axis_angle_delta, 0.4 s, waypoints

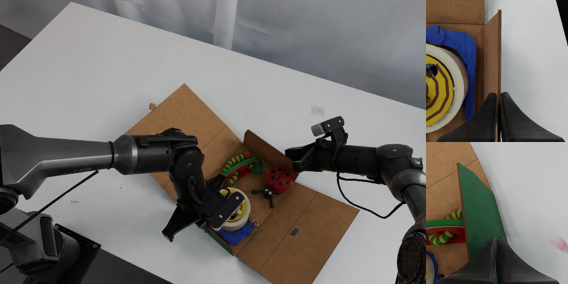R 409 -81 85, 12 77 -62, 77 -47 -44, 0. L 171 36 88, -18 -25 -95, -95 29 11, 3. Camera 26 -50 732, 45 20 -87, 41 -91 0

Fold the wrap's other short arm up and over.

right position: -0.1 0.1 0.0; rotation: 0.33 0.29 0.90 0.3
left position: 0.3 -0.1 0.0; rotation: -0.73 -0.68 0.00 0.8; gripper: 0.0
